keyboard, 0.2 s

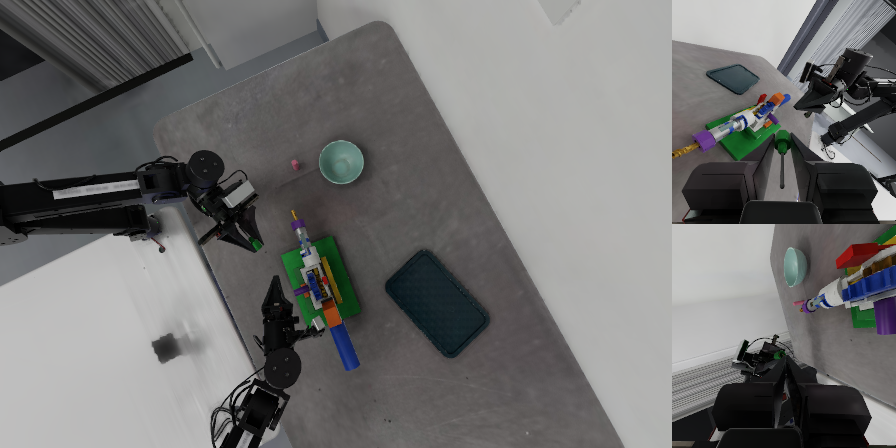R -129 717 -43, -12 36 93, -12 92 -37, 0. L -177 730 35, 63 29 -72, -50 -55 -67, 19. Camera 936, 0 99 11, 100 0 0

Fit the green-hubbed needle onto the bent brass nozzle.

R> d9 f5 w2 k7 l3 L> d4 f8 w12 k3 q2 j8 x19
